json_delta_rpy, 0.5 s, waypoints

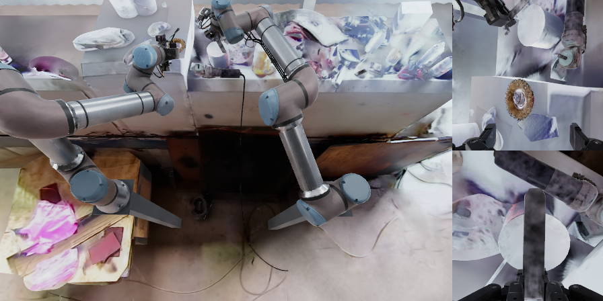R 798 40 175, 36 11 -93, -43 90 -6, 20. L 628 260 242, 74 -4 -68, -68 -4 -74, 88. Camera -203 -17 1087, 37 0 -93, 1 -100 0

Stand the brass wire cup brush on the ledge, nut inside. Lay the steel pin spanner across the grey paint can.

{"right": {"position": {"x": 2.8, "y": 0.4, "z": -33.3}, "rotation": {"roll": 1.1, "pitch": -0.5, "yaw": 0.0}, "grip": 0.00}, "left": {"position": {"x": 0.6, "y": -0.1, "z": -0.1}}}
